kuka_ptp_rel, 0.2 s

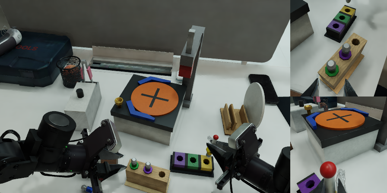R joints 0 84 21 47 -52 -14, 329 -174 114, 59 78 -20, 80 -60 -1, 9. L joints -41 66 32 1 14 12, 235 46 115, 43 -70 -57, -85 -52 0, 28. Camera -26 -71 606, 70 15 -70, 20 -98 0

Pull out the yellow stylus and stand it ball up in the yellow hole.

R: PTP_REL {A1 -0.03, A2 1.53, A3 -0.28, A4 1.44, A5 -0.04, A6 -0.68}
R: GRIP(0.0)
L: GRIP(28.7)
